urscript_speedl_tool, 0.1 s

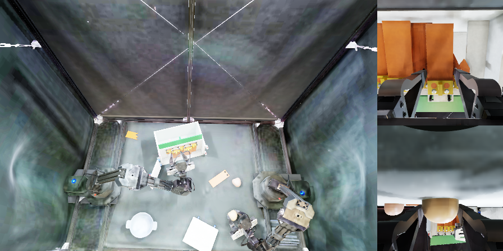R 258 1222 96, -43 50 75, -87 0 -50, 45. L -49 1147 408, -26 16 95, -97 0 -26, 43. Camera 1242, 1 89 46, 100 -2 0

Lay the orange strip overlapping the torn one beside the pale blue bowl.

speedl(in_tool([0.000, 0.000, 0.000, 0.00, 0.00, 0.00]), a=5) # right
rq_move(94) # right
speedl(in_tool([0.002, -0.004, -0.017, 0.05, 0.04, 0.01]), a=5) # left
rq_move(136) # left
